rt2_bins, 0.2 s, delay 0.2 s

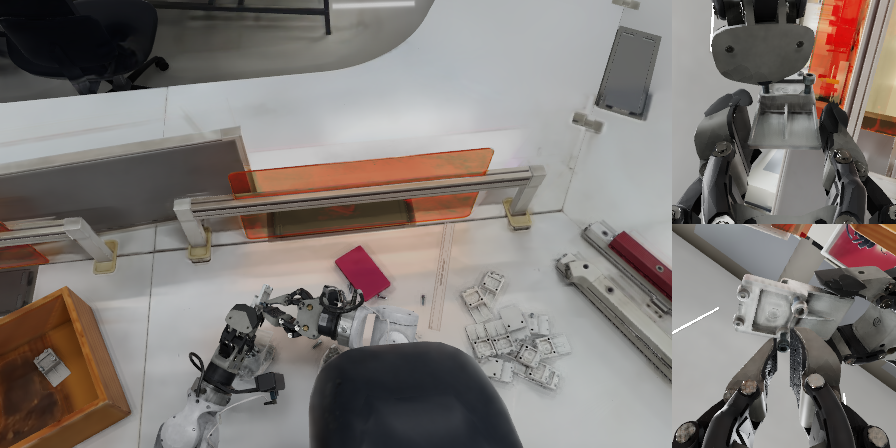R 440 150 303, 39 91 -11, -81 28 -51, 9. L 437 181 278, 79 -55 27, 19 -20 -96, 49. Camera 59 38 1257, 50 -3 -87, -10 -99 -2

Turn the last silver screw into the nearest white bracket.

0 127 128 129 115 96 131 255 128 129 128 126 129 138 246
